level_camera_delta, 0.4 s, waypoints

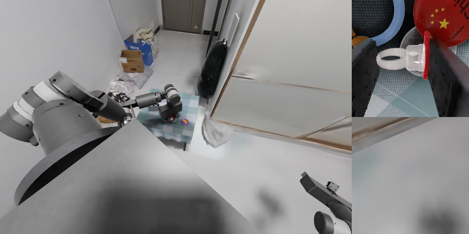R 672 652 62, 52 65 55, 72 -1 -69, 86. L -34 763 501, 1 100 0, 88 0 48, 31. Base. Head 42 56. Camera 792, 0 83 56, 100 0 0

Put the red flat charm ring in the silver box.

L501486499500500500494 B500500500 E499500
